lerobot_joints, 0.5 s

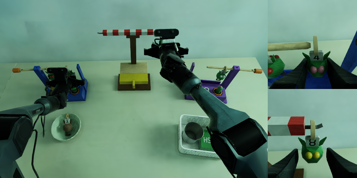R joints 27 117 -100 -59 29 68, 568 -127 268, 91 -2 -42, -1 -100 2, 55. L joints -1 119 -62 -12 -27 12, 545 306 112, 91 7 -41, 5 -100 -6, 36. Camera 16 -12 766, 56 1 -83, 0 -100 -2
{"right_j1.pos": 26.9, "right_j2.pos": 117.2, "right_j3.pos": -99.9, "right_j4.pos": -59.4, "right_j5.pos": 29.1, "right_j6.pos": 67.8, "right_grip.pos": 55, "left_j1.pos": -1.1, "left_j2.pos": 118.9, "left_j3.pos": -62.5, "left_j4.pos": -12.3, "left_j5.pos": -27.4, "left_j6.pos": 12.3, "left_grip.pos": 36}

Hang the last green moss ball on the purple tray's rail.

{"right_j1.pos": 26.5, "right_j2.pos": 117.3, "right_j3.pos": -100.8, "right_j4.pos": -58.9, "right_j5.pos": 28.0, "right_j6.pos": 67.4, "right_grip.pos": 56, "left_j1.pos": 1.3, "left_j2.pos": 118.8, "left_j3.pos": -62.1, "left_j4.pos": -7.4, "left_j5.pos": -27.6, "left_j6.pos": 9.0, "left_grip.pos": 29}
